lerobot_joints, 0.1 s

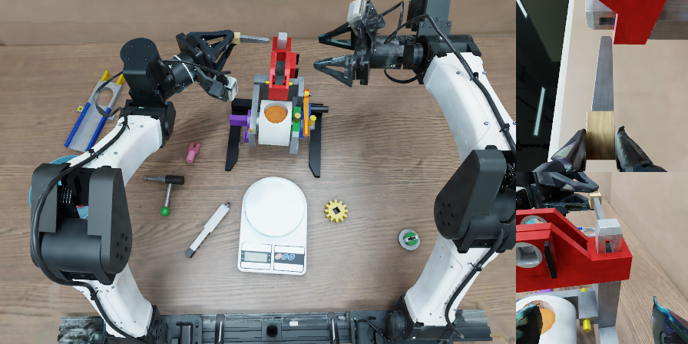R joints 0 121 106 -32 -70 -46, 501 -103 270, 23 94 -25, 97 -24 1, 60. L joints -5 115 74 41 46 89, 534 78 274, 63 -78 0, 0 0 -100, 16. Camera 65 26 792, 35 0 -94, -3 -100 -1
{"right_j1.pos": 0.3, "right_j2.pos": 120.9, "right_j3.pos": 105.7, "right_j4.pos": -32.0, "right_j5.pos": -70.0, "right_j6.pos": -46.3, "right_grip.pos": 66, "left_j1.pos": -5.3, "left_j2.pos": 115.3, "left_j3.pos": 74.4, "left_j4.pos": 40.9, "left_j5.pos": 45.8, "left_j6.pos": 89.4, "left_grip.pos": 17}

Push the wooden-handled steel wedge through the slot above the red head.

{"right_j1.pos": 0.3, "right_j2.pos": 120.9, "right_j3.pos": 105.7, "right_j4.pos": -32.0, "right_j5.pos": -70.0, "right_j6.pos": -46.3, "right_grip.pos": 66, "left_j1.pos": -5.8, "left_j2.pos": 115.4, "left_j3.pos": 74.5, "left_j4.pos": 40.6, "left_j5.pos": 45.3, "left_j6.pos": 89.3, "left_grip.pos": 0}
